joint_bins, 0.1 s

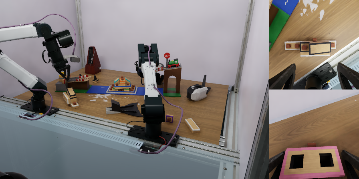R joints 27 148 112 -6 45 35, 607 -135 24, 78 -41 -48, -48 -88 -2, 84. L joints -43 47 53 -80 -3 -7, 111 212 154, 22 -16 -96, -59 -81 0, 67. Camera -722 -550 503, 85 38 -37, 41 -91 0

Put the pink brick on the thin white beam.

128 128 128 127 128 129 244 128 128 128 128 128 128 188
